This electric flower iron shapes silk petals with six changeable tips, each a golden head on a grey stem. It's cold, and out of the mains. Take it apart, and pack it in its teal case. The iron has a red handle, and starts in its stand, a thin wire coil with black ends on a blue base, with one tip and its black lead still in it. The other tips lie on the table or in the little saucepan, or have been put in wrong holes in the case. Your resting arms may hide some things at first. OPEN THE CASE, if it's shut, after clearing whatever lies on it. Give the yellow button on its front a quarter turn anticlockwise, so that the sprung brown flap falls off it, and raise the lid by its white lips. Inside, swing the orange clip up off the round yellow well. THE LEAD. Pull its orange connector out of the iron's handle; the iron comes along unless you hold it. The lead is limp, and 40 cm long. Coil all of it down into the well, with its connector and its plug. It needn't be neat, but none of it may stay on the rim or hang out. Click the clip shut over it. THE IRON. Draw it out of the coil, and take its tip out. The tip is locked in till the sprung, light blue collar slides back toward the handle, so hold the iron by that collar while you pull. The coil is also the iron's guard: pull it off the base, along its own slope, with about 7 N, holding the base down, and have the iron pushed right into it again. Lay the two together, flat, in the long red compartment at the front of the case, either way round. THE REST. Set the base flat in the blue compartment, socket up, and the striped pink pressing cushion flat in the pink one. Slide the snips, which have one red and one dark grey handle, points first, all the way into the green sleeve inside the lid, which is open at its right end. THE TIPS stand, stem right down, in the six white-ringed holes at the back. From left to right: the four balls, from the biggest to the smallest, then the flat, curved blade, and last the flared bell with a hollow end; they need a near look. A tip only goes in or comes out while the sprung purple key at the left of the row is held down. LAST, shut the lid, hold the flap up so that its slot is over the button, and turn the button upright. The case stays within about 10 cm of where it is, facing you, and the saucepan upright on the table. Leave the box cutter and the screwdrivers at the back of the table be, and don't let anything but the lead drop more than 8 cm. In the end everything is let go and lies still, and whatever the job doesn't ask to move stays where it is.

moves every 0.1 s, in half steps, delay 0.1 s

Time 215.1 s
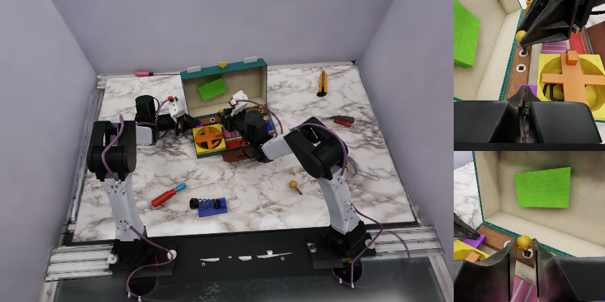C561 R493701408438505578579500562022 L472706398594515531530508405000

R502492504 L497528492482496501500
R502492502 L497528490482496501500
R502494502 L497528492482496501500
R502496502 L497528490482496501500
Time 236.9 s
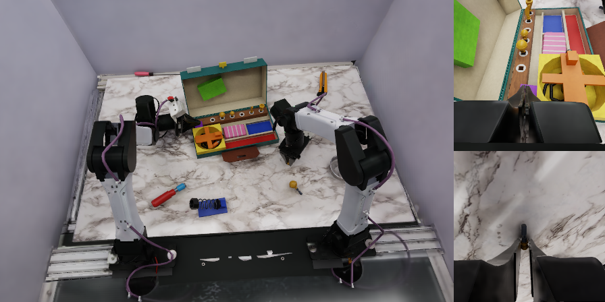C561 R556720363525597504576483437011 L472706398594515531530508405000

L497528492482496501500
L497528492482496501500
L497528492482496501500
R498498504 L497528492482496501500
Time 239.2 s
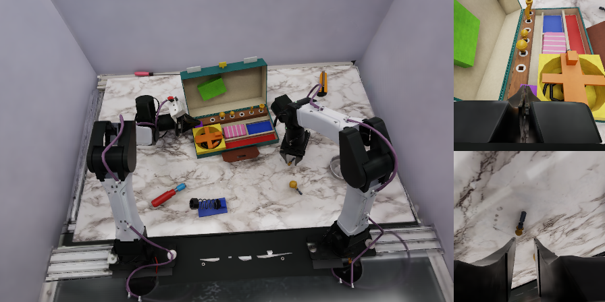C561 R556714362519598503592483464027 L472706398594515531530508405000

R486450493498450524506 L497528492482496501500
R481454491500454524500 L497528492482496501500
R479464491501466520500 L497528492482496501500
R482470493505478516500 L497528492482496501500
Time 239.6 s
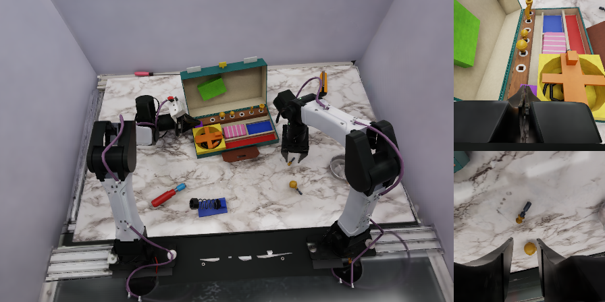C561 R555709361511599504599489487034 L472706398594515531530508405000

R484476495503448510500 L497528492482496501500
R486480497498414506500 L497528492482496501500
R486482497496380502500 L497528492482496501500
R482484497494362500500 L497528492482496501500
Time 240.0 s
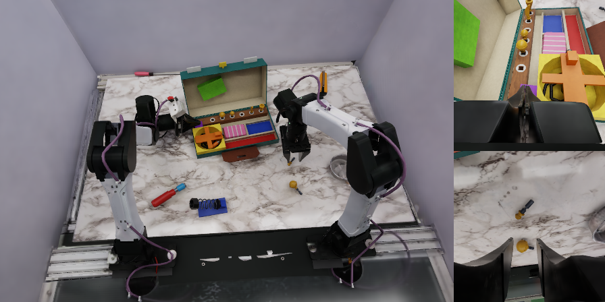C561 R555708361509599505599490511034 L472706398594515531530508405000

R484486499492354501500 L497528492482496501500
R488488501492352499500 L497528492482496501500
R490490501492350499500 L497528492482496501500
R490492501492348499500 L497528492482496501500
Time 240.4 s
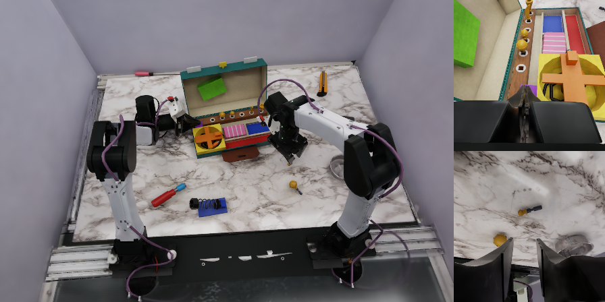C561 R554707361509599506570490570034 L472706398594515531530508405000

R492492497492348497500 L497528492482496501500
R494492494492348497500 L497528492482496501500
R490492497492346499500 L497528492482496501500
R488492499492346499500 L497528492482496501500
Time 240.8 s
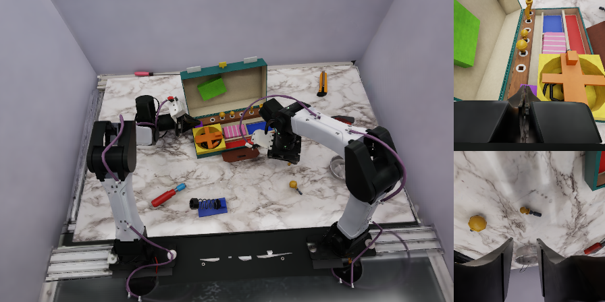C561 R555707360509599505507494600034 L472706398594515531530508405000

R486494501492346499500 L497528492482496501500
R484496499492346499500 L497528492482496501500
R480510501496386502500 L497528492482496501500
R476520504500428506500 L497528492482496501500
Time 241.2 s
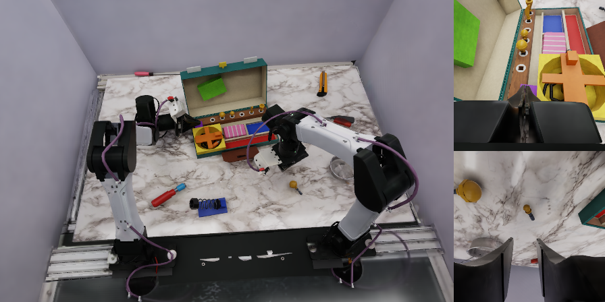C561 R555706360509599505442501581034 L472706398594515531530508405000

R472526506505462510500 L497528492482496501500
R476522504505480510500 L497528492482496501500
R480522497503488508500 L497528492482496501500
R483520491499492508500 L497528492482496501500
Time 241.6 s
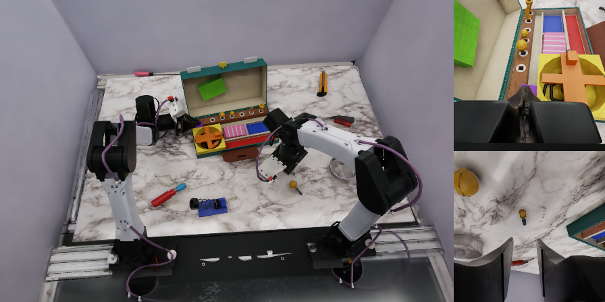C561 R554709362507599508426499567034 L472706398594515531530508405000

R489524483496494506500 L497528492482496501500
R493528480494496504500 L497528492482496501500
R493530478494496502500 L497528492482496501500
R491524481494496504500 L497528492482496501500
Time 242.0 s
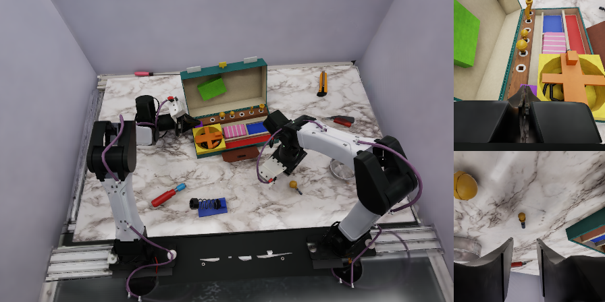C561 R554710362506599508425499566034 L472706398594515531530508405000

R489520483494496504500 L497528492482496501500
R491516485494496504500 L497528492482496501500
R491516485494498504500 L497528492482496501500
R491516485494498504500 L497528492482496501500
R491514485494498504500 L497528492482496501500
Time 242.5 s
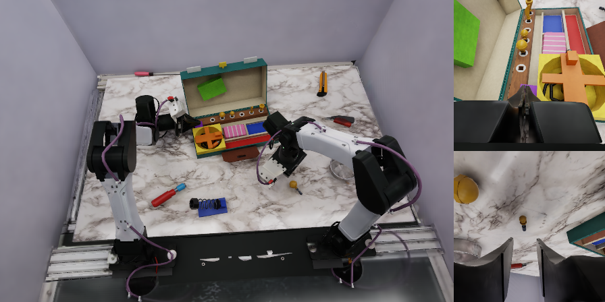C561 R554711361507599508425500566034 L472706398594515531530508405000

R491512487496498504500 L497528492482496501500
R491508489 L497528492482496501500
R493506492 L497528492482496501500
R496500498 L497528492482496501500
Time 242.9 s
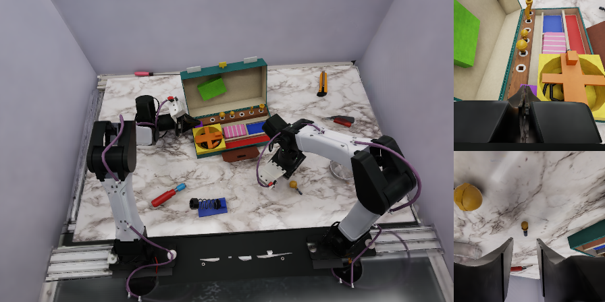C561 R553713359506600507424500565034 L472706398594515531530508405000

L497528492482496501500
L497528492482496501500
L497528492482496501500
L497528492482496501500
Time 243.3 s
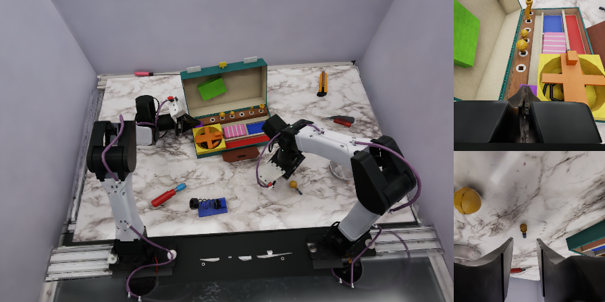C561 R552713359505600506424500565034 L472706398594515531530508405000

L497528492482496501500
L497528492482496501500
L497528492482496501500
R502506500 L497528492482496501500
R502512498 L497528492482496501500
R504520496 L497528492482496501500
R504526496 L497528492482496501500
R502520498 L497528492482496501500
R500518500 L497528492482496501500
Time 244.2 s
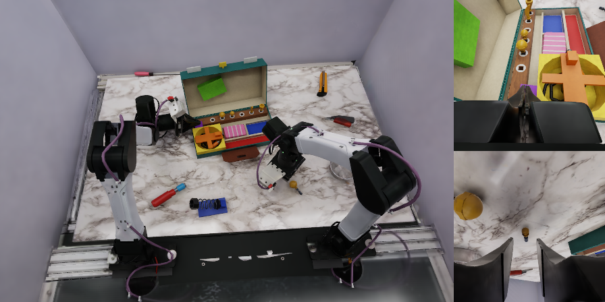C561 R553715359505600506424500565034 L472706398594515531530508405000

R500520500 L497528492482496501500
R502524498 L497528492482496501500
R504528496 L497528492482496501500
R502528498 L497528492482496501500
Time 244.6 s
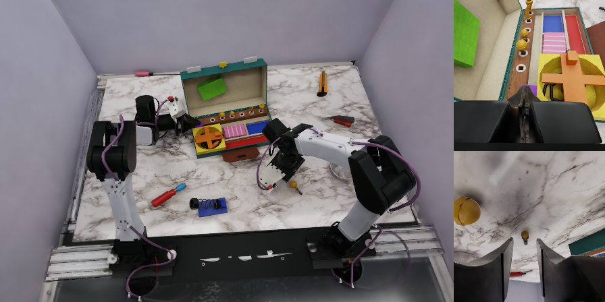C561 R553717359504600507424499565034 L472706398594515531530508405000

R502524498 L497528492482496501500
R502518500 L497528492482496501500
R502514500 L497528492482496501500
R502510498 L497528492482496501500
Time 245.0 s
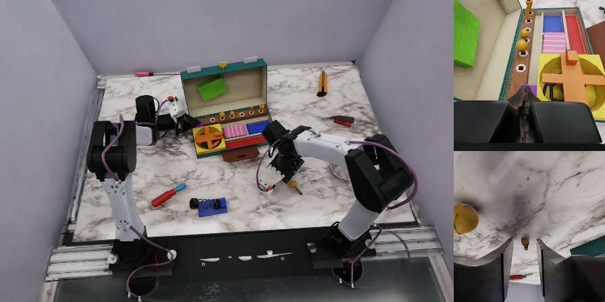C561 R553719359504600507424499565034 L472706398594515531530508405000

R504510498 L497528492482496501500
R504510496 L497528492482496501500
R504510496 L497528492482496501500
R504510496 L497528492482496501500
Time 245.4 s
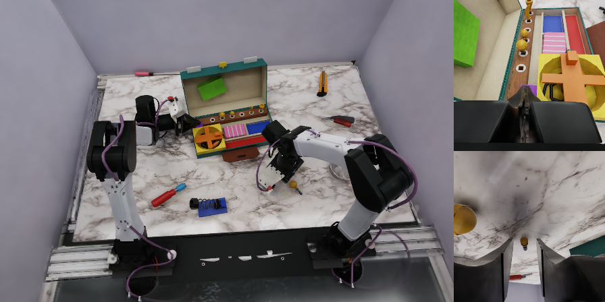C561 R553720359504600507424499565034 L472706398594515531530508405000

R502506498 L497528492482496501500
L497528492482496501500
L497528492482496501500
L497528492482496501500
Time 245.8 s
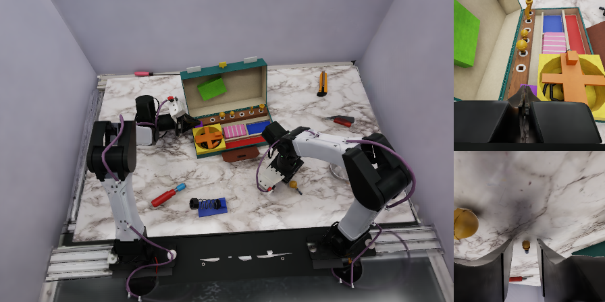C561 R553721358505600506424500565034 L472706398594515531530508405000

L497528492482496501500
L497528492482496501500
R500500500500502500466 L497528492482496501500
R500498500500502500466 L497528492482496501500
R500498500500502500478 L497528492482496501500
R500498500500500500490 L497528492482496501500
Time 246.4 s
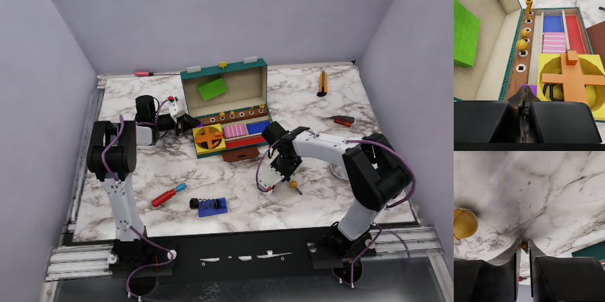C561 R553721359505600506424500565011 L472706398594515531530508405000

R498498500500500500490 L497528492482496501500
R498498502500500500490 L497528492482496501500
R503472486492502501490 L497528492482496501500
R506446474486504499490 L497528492482496501500
R495426484491514513490 L497528492482496501500
R484414503500524528490 L497528492482496501500
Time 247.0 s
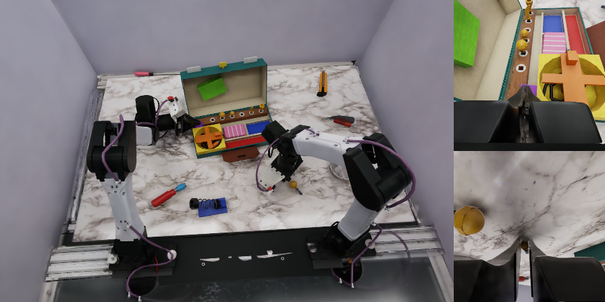C561 R553719357506600503425503566011 L472706398594515531530508405000

R479412513505532540490 L497528492482496501500
R479412517505536544490 L497528492482496501500
R479416521503540544490 L497528492482496501500
R475416522503538546490 L497528492482496501500
